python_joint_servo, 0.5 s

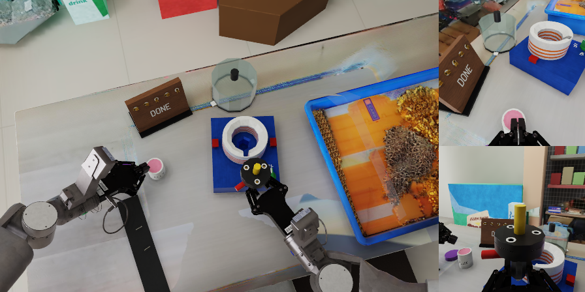R joints -9 52 -53 -118 17 -19 -44, 374 -120 146, 95 30 1, 30 -95 0, 20. L joints -81 51 120 -86 -71 -12 -24, 489 100 93, 33 -82 -47, -93 -37 0, 2. Camera 160 26 985, 34 -11 -93, -31 -95 0
right.servo_j([-0.162, 0.904, -0.934, -2.059, 0.295, -0.334, -0.771])
right.gripper.move(0.020)
left.servo_j([-1.420, 0.897, 2.092, -1.506, -1.232, -0.207, -0.424])
left.gripper.move(0.002)

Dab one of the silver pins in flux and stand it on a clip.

right.gripper.move(0.000)
left.servo_j([-1.150, 0.764, 1.982, -1.201, -1.331, -0.608, -0.578])
left.gripper.move(0.000)
